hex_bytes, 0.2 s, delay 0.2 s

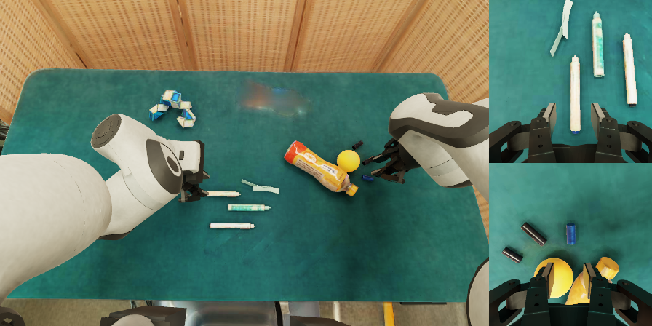R 366 758 295, -28 96 8, -26 1 -97, 32. L -100 769 246, 40 92 0, -1 1 -100, 38. Camera 858, 1 93 37, 100 -1 0

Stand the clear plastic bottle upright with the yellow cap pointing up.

6ED86182D8557958FD00372F80671B7FA7FC7FC8DF
